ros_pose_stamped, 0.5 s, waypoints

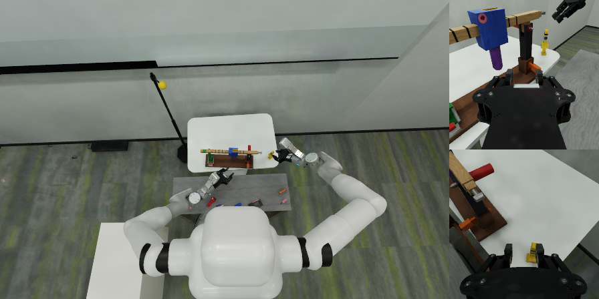R 494 -279 149, 48 52 -71, 74 -67 1, 29. L 403 -1 125, 63 -72 -28, -76 -65 -1, 35. Camera 37 14 1368, 38 0 -93, -4 -100 -2
right_pose: {position: {x: 0.4938, y: -0.2789, z: 0.1488}, orientation: {x: -0.844, y: -0.376, z: -0.352, w: 0.150}}
right_gripper: {position: 0.0292}
left_pose: {position: {x: 0.4029, y: -0.0010, z: 0.1253}, orientation: {x: 0.725, y: -0.336, z: 0.549, w: 0.245}}
left_gripper: {position: 0.0352}

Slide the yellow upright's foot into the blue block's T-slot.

right_pose: {position: {x: 0.5001, y: -0.2910, z: 0.1066}, orientation: {x: -0.865, y: -0.327, z: -0.358, w: 0.131}}
right_gripper: {position: 0.0290}
left_pose: {position: {x: 0.4030, y: -0.0011, z: 0.1253}, orientation: {x: 0.726, y: -0.336, z: 0.548, w: 0.245}}
left_gripper: {position: 0.0357}
